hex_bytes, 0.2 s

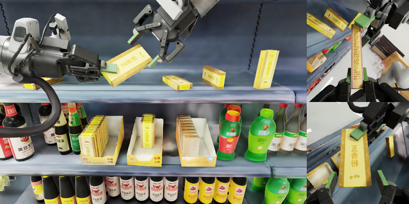R -35 65 507, -70 71 7, -64 -67 38, 74. L -106 101 459, 97 19 18, 26 -66 -71, 18. Camera 520, 0 37 93, 100 0 0

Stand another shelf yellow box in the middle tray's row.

7FA7F88038097FA7FD808800800800800800800FAB
